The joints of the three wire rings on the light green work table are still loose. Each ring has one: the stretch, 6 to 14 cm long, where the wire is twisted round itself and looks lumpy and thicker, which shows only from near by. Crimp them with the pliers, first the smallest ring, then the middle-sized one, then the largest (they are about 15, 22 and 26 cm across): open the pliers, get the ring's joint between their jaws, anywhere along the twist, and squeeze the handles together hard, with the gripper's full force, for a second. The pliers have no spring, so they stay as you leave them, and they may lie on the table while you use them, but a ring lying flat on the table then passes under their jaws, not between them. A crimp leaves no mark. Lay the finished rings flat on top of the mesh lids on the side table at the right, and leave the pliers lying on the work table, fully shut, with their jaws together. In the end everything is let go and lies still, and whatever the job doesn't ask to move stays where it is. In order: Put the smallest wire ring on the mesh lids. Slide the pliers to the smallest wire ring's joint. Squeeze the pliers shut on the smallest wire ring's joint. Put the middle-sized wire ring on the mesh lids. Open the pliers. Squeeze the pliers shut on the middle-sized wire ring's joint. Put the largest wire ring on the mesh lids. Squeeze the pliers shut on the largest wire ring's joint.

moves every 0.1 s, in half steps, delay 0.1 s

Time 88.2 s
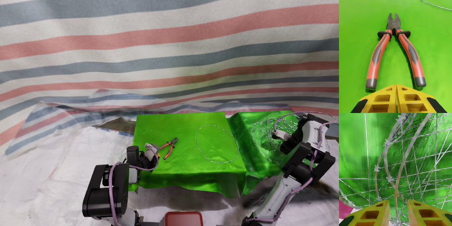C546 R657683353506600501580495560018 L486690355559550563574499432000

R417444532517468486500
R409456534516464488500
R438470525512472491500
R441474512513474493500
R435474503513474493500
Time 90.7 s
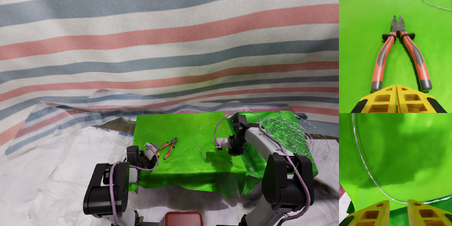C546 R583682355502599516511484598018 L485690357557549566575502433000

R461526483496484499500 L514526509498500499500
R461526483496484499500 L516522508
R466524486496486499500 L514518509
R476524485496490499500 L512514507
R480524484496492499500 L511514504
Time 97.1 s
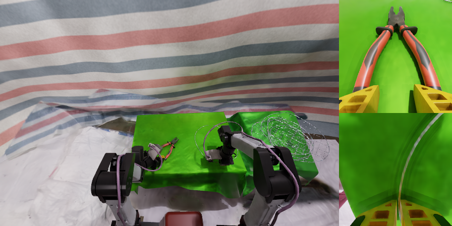C546 R573698346501600501498499600003 L488696359558551564574500433038

R489442531528508506498 L500496500
R477422551540516511498 L499494496498500499500
R466408566547522517498 L498490492494500499500
R453410569549526523498 L500474500496498499500
R446416566545530526498 L502458508500498500500
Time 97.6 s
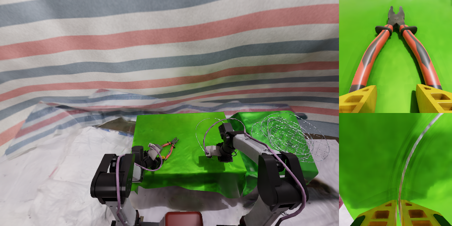C546 R570691350498599515506485599003 L488695358558551564574500433041

R437418564544532531498 L512462524502498500500
R432418561543532535498 L522476532502496500500
R425416557542534539498 L535496535498498499500
R421414558541534544498 L539510536
R443428546535524533498 L525516527494498499500
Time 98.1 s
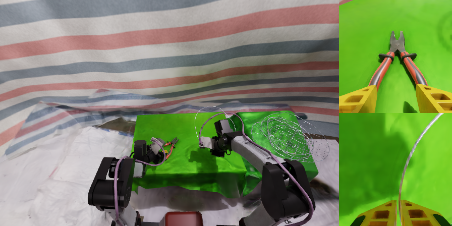C546 R559682359488593536527468591003 L493688364558549565574502432041

R441428547531524536498 L515514521496498499540
R435426546532524540498 L510508518498498500540
R444430540529520534498 L508508515498498500535
R434424543530518538498 L504510509498498500515
R429418546529520542498 L499510502498498500508
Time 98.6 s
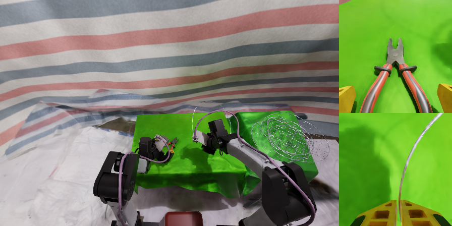C546 R547677363479585547545466583003 L497689367559549564573501432090

R442422543527516537498 L497512503
R435418544526516541498 L499512502
R431412547528518547498 L499510502
R422404554527518553498 L499508502
R417398557527518559498
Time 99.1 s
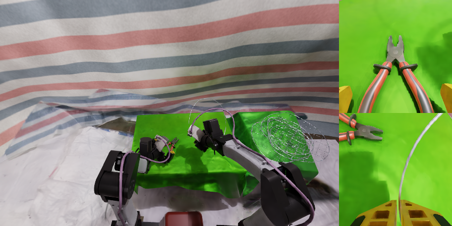C546 R536672367468577556560470575003 L497690367558551564574501433094

R422394560525516562498
R425392563523516562498
R429386566524512564498
R433380565522510567498
R439376564520506567498
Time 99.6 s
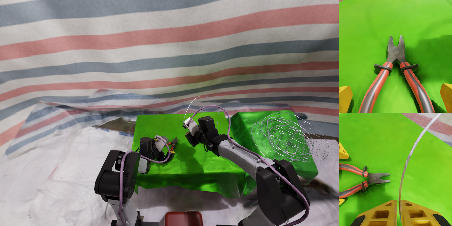C546 R524664373453562563574489566003 L497690368558550564574501433094

R443374561520504567498
R448374556518500566498
R453376552514500567498
R454380548511498565498
R455382544510496566498
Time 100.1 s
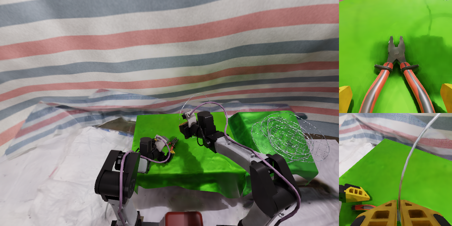C546 R514654380438544564576516563003 L497690368558550564574501433094

R455390535512494561498
R456396529514494556498
R459422518517496543498
R465440510518496533498
R468454504520496524498
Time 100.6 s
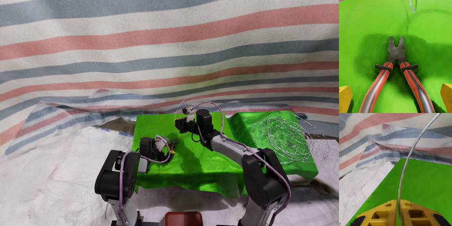C546 R507649384427528562568540561003 L497690368558550564574501433094

R475466500519496518498
R484472500517498512498
R490472500516500508498
R492468502516500508498
R491470504516500506498
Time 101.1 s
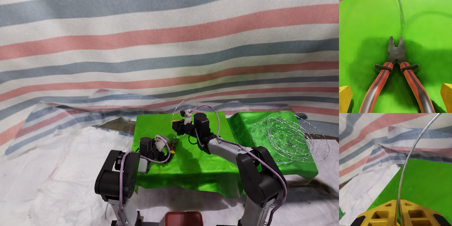C546 R504652383425524561565544563003 L497690368558550564574501433094

R493472504516500506498
R493476504516500506498
R495476503514500505498
R495474505514502505498
R496474507512502505498
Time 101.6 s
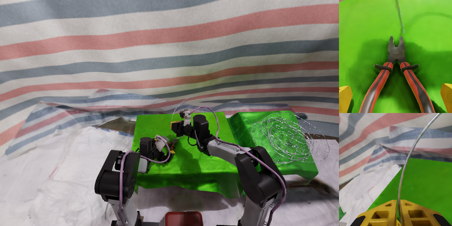C546 R503653382424523561564543563003 L497690368558550564574501433094

R496474507512502505498
R498474509511502504498
R498474509511502504498
R498476507511500504498
R498476507511500504498
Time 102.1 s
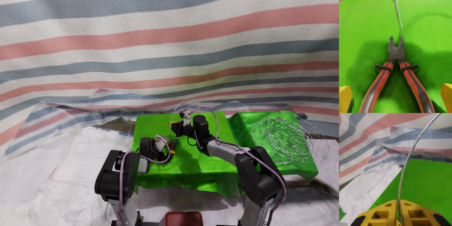C546 R502652382424522561564543564003 L497690368558550564574501433094

R499478506509500502498
R499484504507500502498
R501488504
R501490504
R500494502
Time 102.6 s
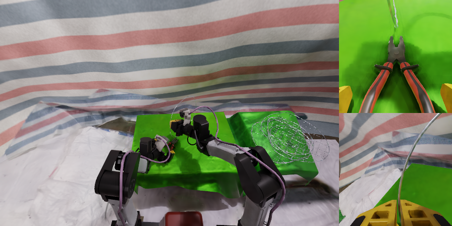C546 R502650382423519561563542566003 L497690368558550564574501433094

R500496502
R500496502
hold
R500496502
hold
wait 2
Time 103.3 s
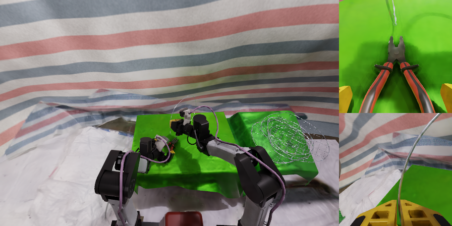C546 R502649382423518562563542566003 L497690368558550564574501433094

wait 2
R494504493498500499498 L500502502502502500500
R488508486498498499498 L503506505504504499500
R482510478497496497498 L505512505
R477514475495494497498 L507512504504506499500
R479516472495494497498 L507508504506506499500
R484518475495494497498 L507504504506506499500
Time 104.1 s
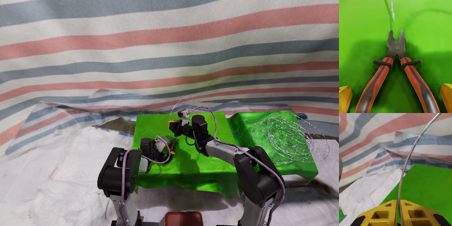C546 R499649381422518560561541567003 L497694368558551563574500433094

R491518478495496497498 L507498502506506499500
R492520477493496498498 L506500501506506499500
R490522474493496498498 L506502501504506499500
R487522472493496496498 L506510499502506500500
R490520474493496498498 L506508499
